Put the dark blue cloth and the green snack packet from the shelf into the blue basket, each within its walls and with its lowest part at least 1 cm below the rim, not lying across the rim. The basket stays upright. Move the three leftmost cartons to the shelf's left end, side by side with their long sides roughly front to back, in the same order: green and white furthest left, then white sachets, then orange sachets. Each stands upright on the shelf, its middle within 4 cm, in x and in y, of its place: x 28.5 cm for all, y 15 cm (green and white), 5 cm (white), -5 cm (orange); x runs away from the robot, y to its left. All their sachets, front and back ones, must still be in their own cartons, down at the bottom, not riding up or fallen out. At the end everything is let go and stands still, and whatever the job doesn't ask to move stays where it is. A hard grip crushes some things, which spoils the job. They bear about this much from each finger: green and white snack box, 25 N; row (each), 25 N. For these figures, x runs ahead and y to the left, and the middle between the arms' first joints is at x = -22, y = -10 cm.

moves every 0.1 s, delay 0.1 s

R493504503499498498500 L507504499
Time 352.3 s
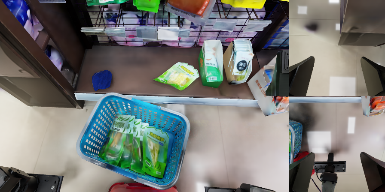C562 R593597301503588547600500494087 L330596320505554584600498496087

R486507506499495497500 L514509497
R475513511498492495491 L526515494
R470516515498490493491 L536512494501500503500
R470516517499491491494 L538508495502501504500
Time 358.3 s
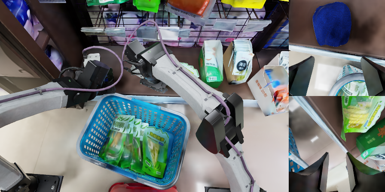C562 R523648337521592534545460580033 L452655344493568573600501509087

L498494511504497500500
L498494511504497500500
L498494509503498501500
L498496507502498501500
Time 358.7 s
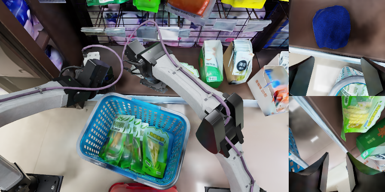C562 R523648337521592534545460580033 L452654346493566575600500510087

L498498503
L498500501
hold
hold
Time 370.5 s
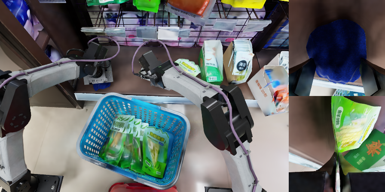C562 R533666353525582552532443575002 L446672361495586550599500511077

L500500499
hold
R499496498 L499495498
R497491496 L499491497
R495481493 L498480494
R493471490 L497470491
R487461486 L497466490
R484454485503501500500 L497462492
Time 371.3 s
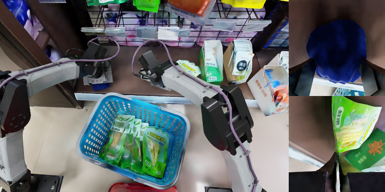C562 R532665350525584548532446578002 L445672358493588547599502511077

R487455489505502501500 L500462498504500498490
R490455490505502501500 L502464503506500497490
R495454491506503501500 L504466507507500497490
R496453492507503501500 L505467508508500496490
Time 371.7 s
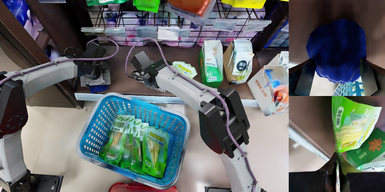C562 R527661346524585547531447579002 L444671355491589544599505510077

R495453493507503501500 L505467509508500496490
R495451495508502501500 L505467510508500496490
R497452498509502501500 L505469509508500496490
R499455498509503501500 L504478508506500497490
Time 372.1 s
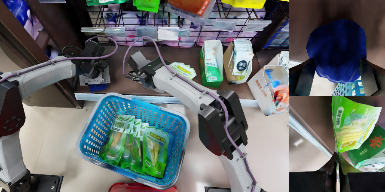C562 R524659344524585546531448580002 L444666356493588547599502511077

R500455497508503501500 L503488506504500498490
R499452498509503501500 L502496504
R498451499510502501500 L502500503
R499455499509502501500 L502500503
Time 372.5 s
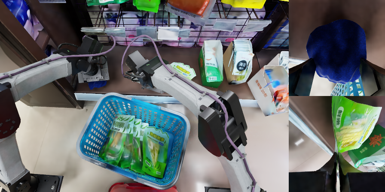C562 R523657343524586546532448580002 L444663357494587549599501511077

R501458500509502501500 L501500503
R503458501509502501500 L501500503
R503459502510502501500 L502500503
R503459503510502501500 L502500503
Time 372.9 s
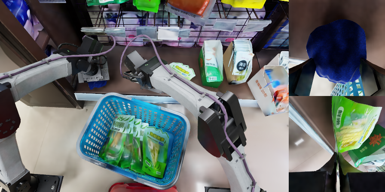C562 R523656342524586545531449580002 L444663357494587550599500511077

R503459502510502501500 L501500502
R503461503509502501500
R503466503508502501500
R502478503506502500500
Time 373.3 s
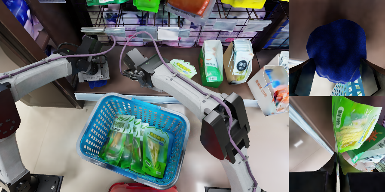C562 R523648342524583550533444576002 L445662358495586550599500511077

R502492501
R501504500
R500507499
R499507500
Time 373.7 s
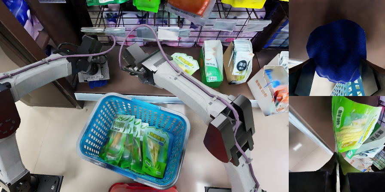C562 R524644343525581553534441574002 L445662358495586550599500511077

R499507500
R499507500
R499507500
R499507500
R500507500
R500507500
R500507500
R500507499
R500506499
R500505499
R500503500
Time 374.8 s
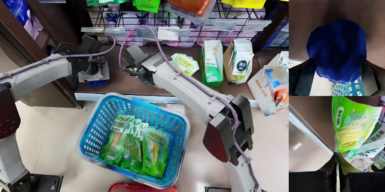C562 R524646342526581552533442574002 L445662358495586550599500511077

hold
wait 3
R496499493
R492498486501502501500
R486496474501504502500
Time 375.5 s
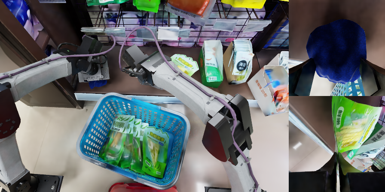C562 R523646342525581552534442574002 L445662358495586550599500511077

R484494463502506502500
R487492461502508501500
R491488459503509500500
R493483459504511501500
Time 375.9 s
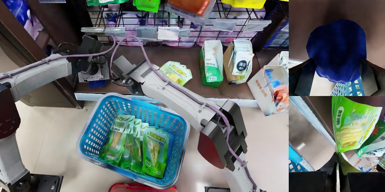C562 R514648331525582551537443573002 L445662358495586550599500511077

R494480458505512501500
R500480469504510500500
R499478469505510501500
R497476468505510502500
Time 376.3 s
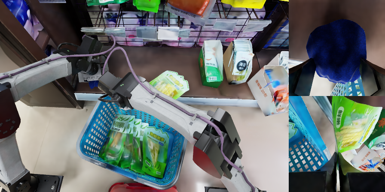C562 R508648319528582550542442570002 L445662358495586550599500511077

R493475463506511502500
R496477471505508501500
R495480469504508502500
R497485467503509502500
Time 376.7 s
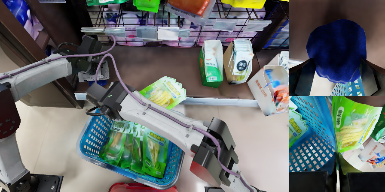C562 R502644310528581552549442565002 L445662358495586550599500511077

R495485462504510503500
R499487471503508502500
R497488468503508504500
R496488467503509506500
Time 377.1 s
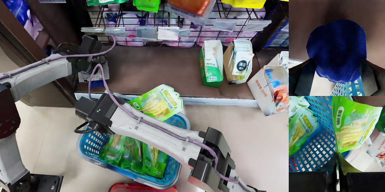C562 R497643300526581552556443560002 L445662358495586550599500511077

R493487461503509508500
R498487469502507506500
R497486467502507507500
R497485465502509509500
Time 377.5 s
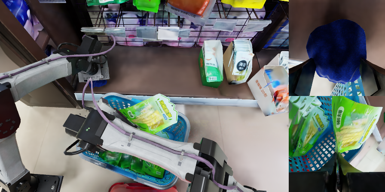C562 R491644290523581554564445555002 L445662358495586550599500511077

R496485461501510510500
R495490463501513511500
R495496466501517512500
R499507481500522510500
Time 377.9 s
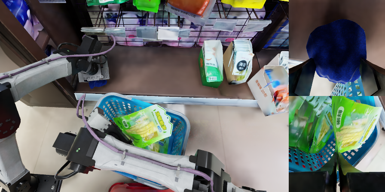C562 R486645280519581555574451546002 L445662358495586550599500511077

R502517494499526507500
R504528502497528505500
R505538504496528502500
R509541506495529501500
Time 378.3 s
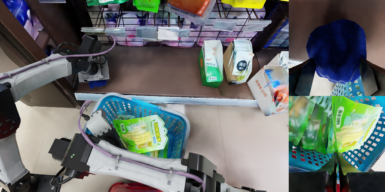C562 R482652279523583551587459527002 L445662358495586550599500511077

R507538507496528502500
R507534504496524502500
R508533503496520501500
R508532502496514500500
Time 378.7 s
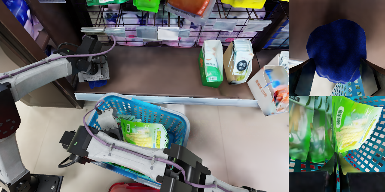C562 R482664283532584545592462506002 L445662358495586550599500511077

R507531502496509500500
R507527501496506499500
R509526499496504498500
R510525499496503497500
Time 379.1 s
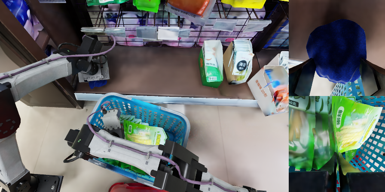C562 R481671284532584543594465500002 L445662358495586550599500511077

R512523499496503497500
R512521499495502496500
R512519499495502496500
R512516499495502496500
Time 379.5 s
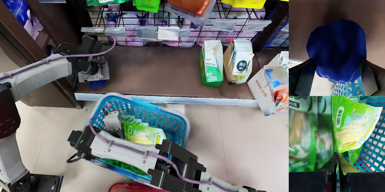C562 R481675285531585543594465500002 L445662358495586550599500511077

R513516498495502496500
R514516498495502495500
R515517498495502495500
R515515497495502495500
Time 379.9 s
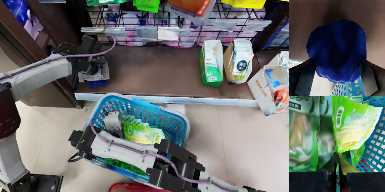C562 R481677285531585543594466500002 L445662358495586550599500511077

R515512497495502495500
R514509497495502495500
R514509497495502495500
R514509497495502496500
R514509497495502496500
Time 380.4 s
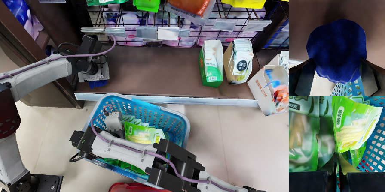C562 R481678285532585543594465499002 L445662358495586550599500511077

R513508497496501496500
R507505496496501497500
R503502496497500498500
R502501496
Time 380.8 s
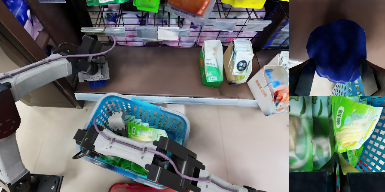C562 R484680285535585540593463499002 L445662358495586550599500511077

R501500497
R501499497
R501499498
R500498499
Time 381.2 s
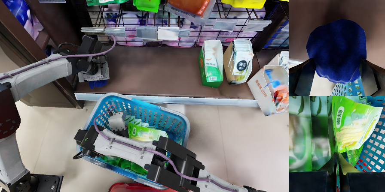C562 R484681285535585539592462499002 L445662358495586550599500511077

R499498499
R499498500
R499497501
R499497501
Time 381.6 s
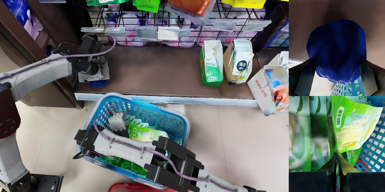C562 R485681284536585538592461499002 L445662358495586550599500511077

R499497501
R499498501
R499498501
hold
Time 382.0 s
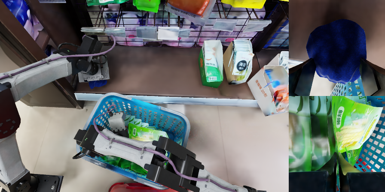C562 R484681284536585538592462499002 L445662358495586550599500511077

hold
hold
hold
hold
R501500501501500500536
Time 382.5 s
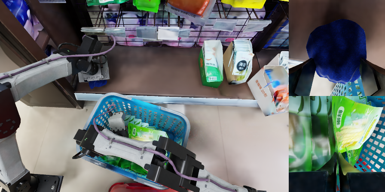C562 R484680284536585538592462499002 L445662358495586550599500511077

R501500501501500500536
R500500501501500501526
hold
hold
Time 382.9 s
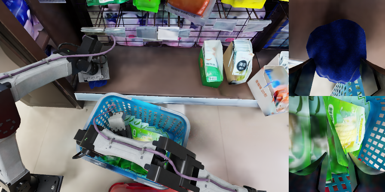C562 R485680284536585538592461499036 L445662358495586550599500511077

hold
hold
R498498501
R497495502
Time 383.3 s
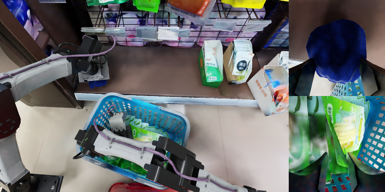C562 R486681284537585538592460499036 L445662358495586550599500511077

R498482502501500503500
R500470501501500503500
R503456501501499504500
R507444500501499504500
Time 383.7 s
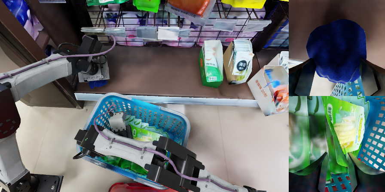C562 R485678284535585539593462499036 L445662358495586550599500511077

R512442499500499503500
R519445498499499502500 L500498497
R524450497 L501496493
R527452497497500500500 L501495490499501500490
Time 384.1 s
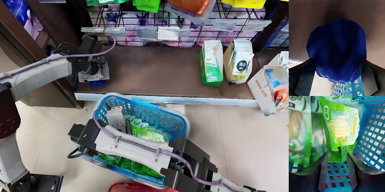C562 R486662285529586541595469500036 L445662358495586550599500511077

R529453500498499501500 L502488479
R533454501499499502500 L504481468498502500490
R532456502500499503500 L505475461498502500490
R532463509503498503500 L507466458499502499490
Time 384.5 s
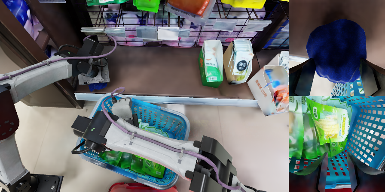C562 R493649286526587542596472500036 L446662352494588547600502508077

R532470515505498503500 L506463457499501499490
R532475522508498503500 L505466453498501499490
R518482522508498504500 L501476463
R515483527511497505500 L501479462497500500490
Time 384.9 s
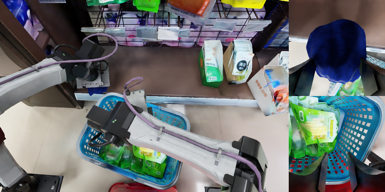C562 R505641289526586545596472499036 L450652341497588548600500505077

R516484531514496506500 L503480460496500501490
R523482535516497506500 L506477452496501501490
R515481531514498507500 L504479461497501500490
R512478534516497508500 L502480460497501500490
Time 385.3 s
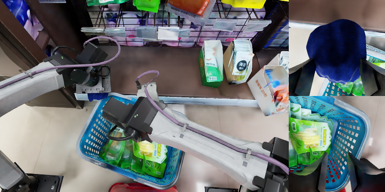C562 R514638296523582553596473499036 L453648331498589545600501502077

R514480535516496507500 L501483458497500500490
R521481538517497507500 L504485451496500500490
R513480533515498507500 L503487459497500500490
R511479535516497507500 L502490459497500500490
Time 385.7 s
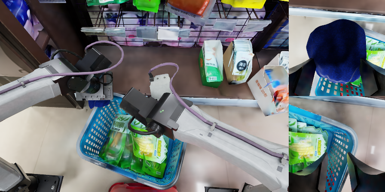C562 R523636303520577561597476498036 L457644321500590543600500500077

R512481537517496507500 L500495457497499501490
R520482540519496507500 L502497450497500501490
R513481534516498507500 L501495460
R510479536518497508500 L500495462498499500490
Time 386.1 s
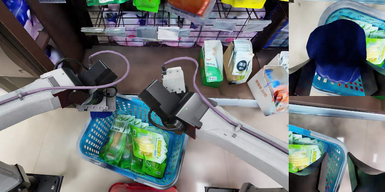C562 R531635310518571568597478498036 L461644309501591540600501497077

R511481540519496508500 L500497461498499500490
R520485542520496508500 L501500453497500500490
R511482536517497508500 L499499461
R505479537519494510500 L497503469
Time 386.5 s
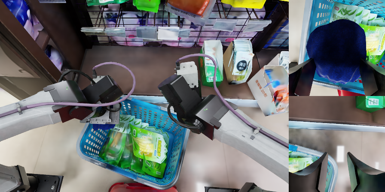C562 R541635318518563575597478495036 L465645299502592539600501494077

R505479540520493511500 L496508474498498500490
R514483543521493511500 L498513471497499500490
R508479537518494510500 L500508477
R503475539520492510500 L500515485
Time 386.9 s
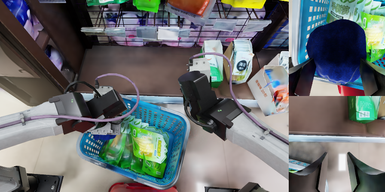C562 R550637326516557581598482494036 L465649292499593536600503494077

R504473541522491510500 L500523491
R512475544523492510500 L501532492499499498490
R516477547524493510500 L504538494499501497490
R511476549525491510500 L507543496499501497490
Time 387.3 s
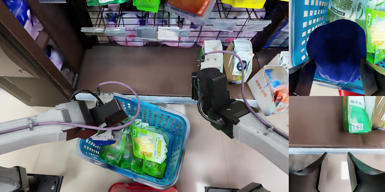C562 R557638334512548587599487494036 L464657290499593536600503495077

R504479544523491508500 L506542495498501498490
R501487543520491507500 L507541495498501498490
R498489540518491506500 L508537495498502497490
R498489537517492505500 L506533494498502497490
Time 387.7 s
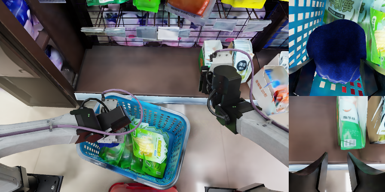C562 R563640343509539591599491494036 L465669291499594535600503495077

R498488533516493505500 L504528493498502497490
R496486529515493504500 L503522493498501497490
R496486526514493504500 L503519493498501497490
R496485524514494504500 L501517492497501498490
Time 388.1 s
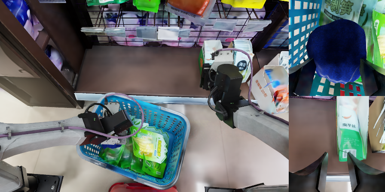C562 R565643349507536593600493496036 L466676292500593536600502495077

R496484522513494504500 L500516491497502499490
R495484520512495503500 L499513490497502499490
R495483519512495503500 L498513490497502500490
R495484519512495503500 L497513490496501500490
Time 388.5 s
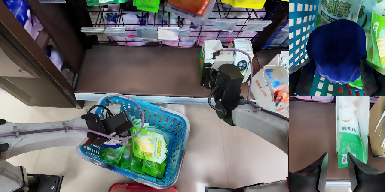C562 R566645352505533594600494496036 L467678292501593537600501495077

R497484520512495503500 L497515489496501500490
R496483519512495503500 L496513489496501500490
R495481516511495502500 L496510489496502500490
R493479515511495502500 L496508490497502500490
